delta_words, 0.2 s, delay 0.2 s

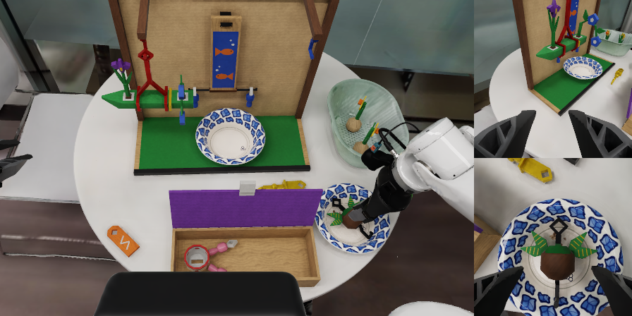R 319 749 365, -22 96 18, 77 6 63, 63. L -336 576 366, 58 47 67, 76 0 -65, 30. Camera 847, 5 84 54, 100 -6 0

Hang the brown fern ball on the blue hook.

R right 2 down 11 near 7 tipnear 2 tipright 3 open 1 L right 0 open 1
